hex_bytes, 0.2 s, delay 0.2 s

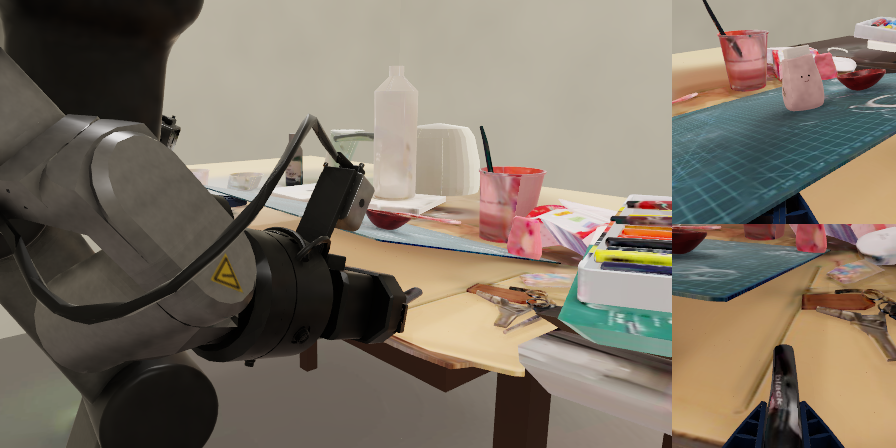R 49 198 522, 55 31 78, 82 0 -58, 18. L -144 153 835, 100 1 -4, -4 0 -100, 0. Camera 222, 0 22 98, 100 0 0

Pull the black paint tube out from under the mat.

8078058098097FF800FFF800800800800800800FFF
